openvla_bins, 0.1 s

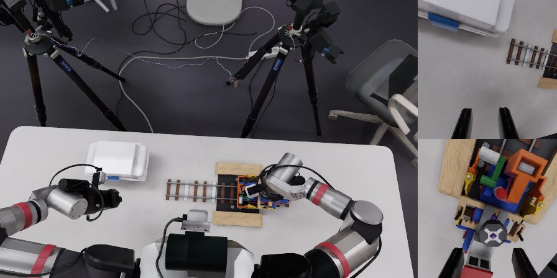R 238 194 1210, -1 36 93, -28 -90 34, 53. L -348 229 1142, 33 17 93, 93 -25 -29, 27. Camera 1358, -1 -37 -93

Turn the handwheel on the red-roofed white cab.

143 134 117 132 123 131 158 128 128 128 128 128 128 81
